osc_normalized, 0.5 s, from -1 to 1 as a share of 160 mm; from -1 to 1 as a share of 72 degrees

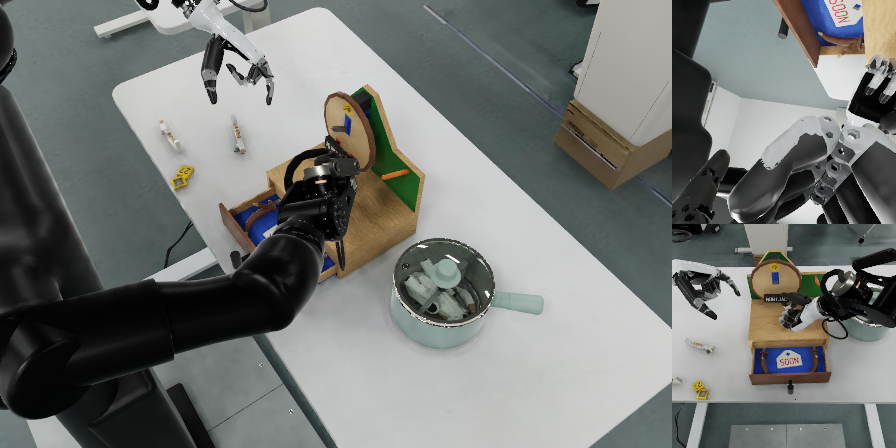R 541 22 139, 89 45 -7, -8 0 -100, 24, tips -67 134 179, -67 173 195, -65 125 143, -84 131 130, -103 137 119. L 409 143 257, -45 -76 -48, 89 -39 -22, 83, tips 36 92 194, 36 202 204, 45 124 154, 66 127 145, 87 134 139. Camera 105 -620 998, 32 50 -81, 84 -55 0

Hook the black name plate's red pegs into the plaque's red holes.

[0.022, 0.000, -0.016, 0.000, 0.000, 0.000, 1.00, 0.000, 0.000, 0.000, 0.000, 0.000, 0.000, 0.000, 0.000, 0.000, 0.000, 0.000, 0.000, 0.000, 0.000, 0.000, 0.000, 0.000, 0.000, 0.000, 0.000, 0.000, -0.87, 0.000, 0.000, 0.000, 0.000, 0.000, 0.000, 0.000, 0.000, 0.000, 0.000, 0.000, 0.000, 0.000, 0.000, 0.000]
